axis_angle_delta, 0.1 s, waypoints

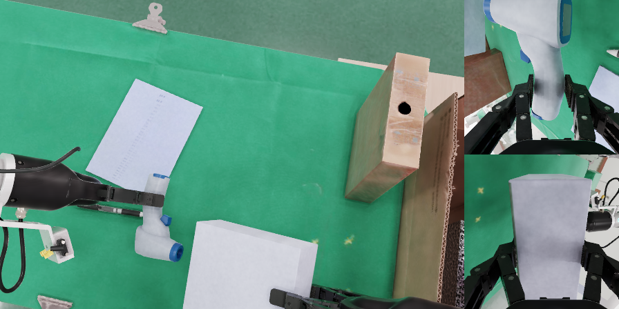R 316 -137 188, 7 89 -46, -29 46 84, 64. L 423 104 97, 17 -74 -65, 9 67 -74, 37. Camera 283 -66 895, 29 6 -95, 21 -98 0

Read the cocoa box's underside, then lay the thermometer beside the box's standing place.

right position: -0.1 0.2 0.4; rotation: 0.93 -0.11 0.34 0.5; gripper: 2.2
left position: 0.1 -0.3 0.4; rotation: -0.95 0.09 0.31 0.9; gripper: 0.0
